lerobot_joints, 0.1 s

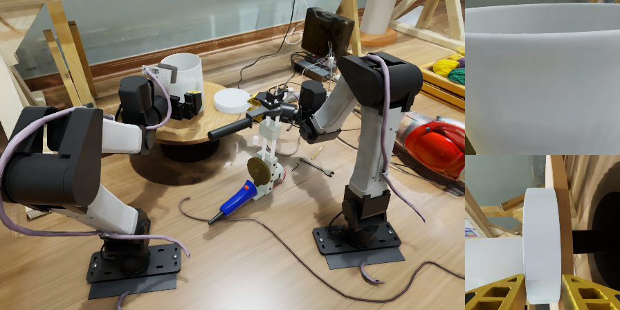R joints 11 104 35 66 -48 89, 383 -64 156, 53 85 -3, -3 -1 -100, 24. L joints -11 69 27 39 20 0, 361 139 230, 87 -50 -5, -50 -87 1, 92. Camera -339 86 615, 74 -10 -67, -13 -99 0
{"right_j1.pos": 10.5, "right_j2.pos": 103.7, "right_j3.pos": 34.8, "right_j4.pos": 66.1, "right_j5.pos": -47.7, "right_j6.pos": 88.6, "right_grip.pos": 25, "left_j1.pos": -10.6, "left_j2.pos": 68.7, "left_j3.pos": 26.6, "left_j4.pos": 39.1, "left_j5.pos": 19.6, "left_j6.pos": 0.1, "left_grip.pos": 98}

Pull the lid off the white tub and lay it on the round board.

{"right_j1.pos": 10.2, "right_j2.pos": 103.7, "right_j3.pos": 34.8, "right_j4.pos": 65.5, "right_j5.pos": -48.0, "right_j6.pos": 88.1, "right_grip.pos": 42, "left_j1.pos": -10.2, "left_j2.pos": 69.0, "left_j3.pos": 26.8, "left_j4.pos": 39.0, "left_j5.pos": 20.6, "left_j6.pos": 0.2, "left_grip.pos": 88}
